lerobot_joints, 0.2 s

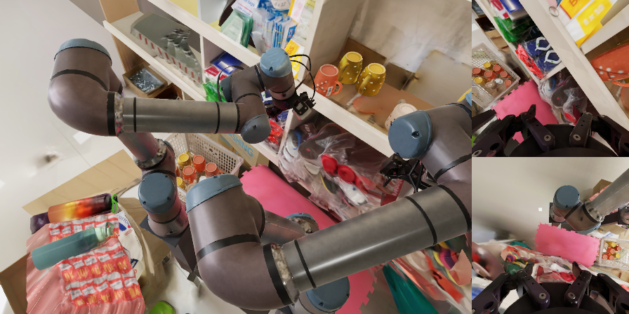R joints 45 -125 105 -70 -90 -45, 253 -344 1077, 0 0 -100, -1 100 0, 88. L joints 40 -101 116 -124 -79 96, 447 31 970, 35 -13 -93, 54 -78 32, 83. Camera -248 -144 1723, 49 28 -82, 49 -87 0
{"right_j1.pos": 45.2, "right_j2.pos": -124.8, "right_j3.pos": 105.2, "right_j4.pos": -69.7, "right_j5.pos": -90.1, "right_j6.pos": -44.8, "right_grip.pos": 100, "left_j1.pos": 40.1, "left_j2.pos": -101.3, "left_j3.pos": 115.7, "left_j4.pos": -124.0, "left_j5.pos": -79.3, "left_j6.pos": 95.6, "left_grip.pos": 95}

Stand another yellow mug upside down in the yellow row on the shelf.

{"right_j1.pos": 45.2, "right_j2.pos": -124.8, "right_j3.pos": 105.2, "right_j4.pos": -69.7, "right_j5.pos": -90.1, "right_j6.pos": -44.8, "right_grip.pos": 100, "left_j1.pos": 38.8, "left_j2.pos": -111.1, "left_j3.pos": 129.5, "left_j4.pos": -123.2, "left_j5.pos": -77.9, "left_j6.pos": 109.9, "left_grip.pos": 94}
